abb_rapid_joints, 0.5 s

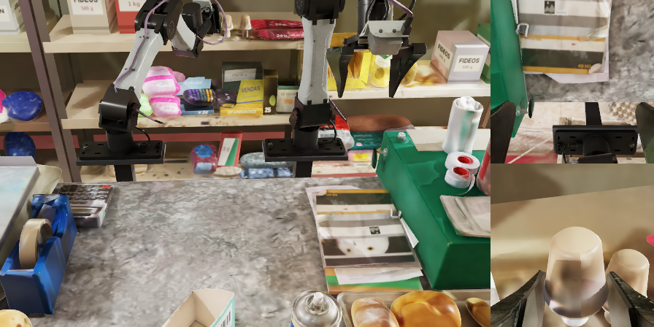R joints 161 152 105 59 1 -2, -670 5 132, -92 33 21, 35 94 4, 43. L joints 10 85 110 -88 4 10, 270 272 316, 45 1 -89, -2 -100 -2, 87. Camera 1034 5 700, -82 6 -57, 6 100 2
T_ROB_R: MoveAbsJ [160.9,152.1,105.0,59.5,0.9,-2.1], vmax, fine, tool0;
T_ROB_R: g_MoveTo 43.3;
T_ROB_L: MoveAbsJ [10.2,85.0,109.6,-88.0,4.2,10.3], vmax, fine, tool0;
T_ROB_L: g_MoveTo 87.0;

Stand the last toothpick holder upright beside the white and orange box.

T_ROB_R: MoveAbsJ [161.9,154.9,105.5,62.1,0.2,-1.1], vmax, fine, tool0;
T_ROB_R: g_MoveTo 29.6;
